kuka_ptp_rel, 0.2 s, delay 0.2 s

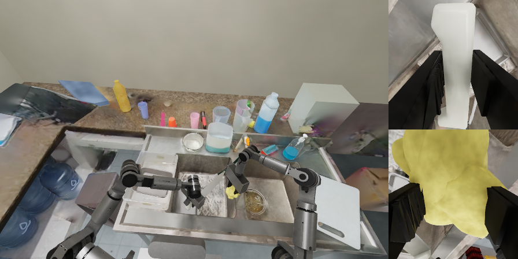R joints 48 58 -46 -75 142 73 105, 392 -256 138, -14 2 -99, -87 -48 11, 49. L joints -55 95 35 -73 -147 63 144, 316 -21 96, 0 1 -100, 66 75 1, 25. Camera -64 -42 1123, 69 4 -73, 8 -100 2

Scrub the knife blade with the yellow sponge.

R: PTP_REL {A1 -2.90, A2 2.12, A3 3.02, A4 6.87, A5 0.11, A6 2.82, A7 -8.46}
R: GRIP(6.6)
L: GRIP(0.0)
